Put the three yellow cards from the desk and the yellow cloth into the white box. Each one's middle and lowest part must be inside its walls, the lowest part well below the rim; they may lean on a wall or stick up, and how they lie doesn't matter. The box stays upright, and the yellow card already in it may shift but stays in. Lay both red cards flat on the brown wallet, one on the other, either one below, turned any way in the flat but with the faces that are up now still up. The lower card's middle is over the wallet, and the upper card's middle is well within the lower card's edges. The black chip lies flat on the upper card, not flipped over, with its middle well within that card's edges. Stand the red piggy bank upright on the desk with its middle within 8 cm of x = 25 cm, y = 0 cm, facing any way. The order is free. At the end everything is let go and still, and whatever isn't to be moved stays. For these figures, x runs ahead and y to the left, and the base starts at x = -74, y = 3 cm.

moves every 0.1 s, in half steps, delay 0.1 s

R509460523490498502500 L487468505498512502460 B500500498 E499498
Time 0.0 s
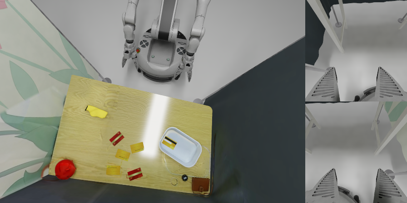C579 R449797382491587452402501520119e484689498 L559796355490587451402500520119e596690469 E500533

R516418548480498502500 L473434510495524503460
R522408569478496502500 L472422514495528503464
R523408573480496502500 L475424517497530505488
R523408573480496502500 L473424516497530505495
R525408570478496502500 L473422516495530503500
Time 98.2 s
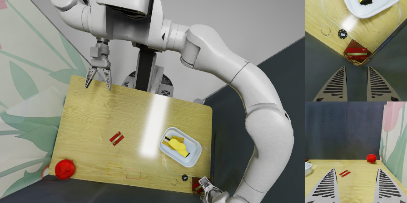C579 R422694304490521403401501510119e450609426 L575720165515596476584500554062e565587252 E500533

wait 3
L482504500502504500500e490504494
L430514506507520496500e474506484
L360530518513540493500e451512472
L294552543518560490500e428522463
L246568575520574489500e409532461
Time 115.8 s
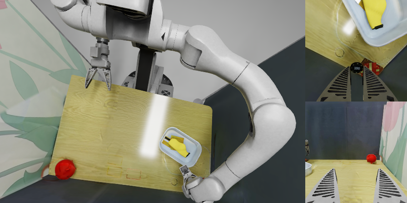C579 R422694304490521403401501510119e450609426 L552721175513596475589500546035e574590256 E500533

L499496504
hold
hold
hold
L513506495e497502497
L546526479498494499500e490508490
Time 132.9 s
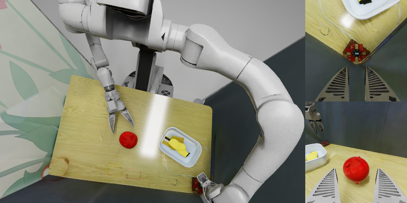C579 R455723250527541413405500470115e417667406 L575718167519594471584500554049e573586257 E500533

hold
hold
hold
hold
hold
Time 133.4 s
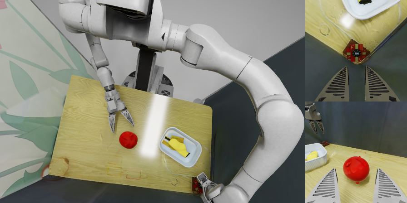C579 R455722250527541413405500470115e417667406 L575718167519594471584500554049e573586257 E500533

hold
hold
hold
hold
hold
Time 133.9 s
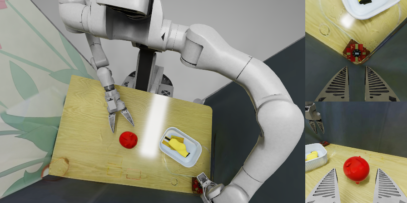C579 R455722250527541413405500470115e417667406 L575718167519594471584500554049e573586257 E500533

hold
hold
hold
hold
hold
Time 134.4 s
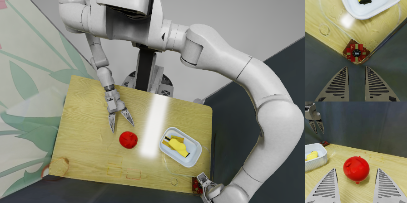C579 R455722250527541413405500470115e417667406 L575718167519594471584500554049e573586257 E500533

done
